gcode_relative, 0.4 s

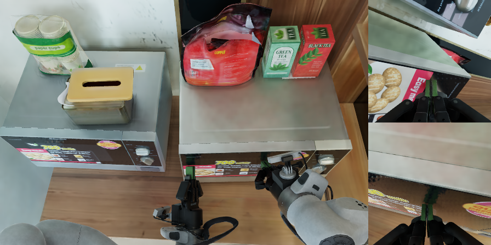R 622 185 221, 50 60 -62, 76 -65 -2, 0. L 495 371 198, 79 49 37, -51 19 84, 0. Camera 236 157 1122, 37 31 -88, 55 -83 -6

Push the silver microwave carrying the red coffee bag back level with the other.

T1 G91 G1 X-1.2 Y0.3 Z-0.9 A-0.1 B0.1 C0.1 S0.4
T2 G91 G1 X0.2 Y-1.9 Z0.0 A-0.1 B0.0 C-0.3 S0.2
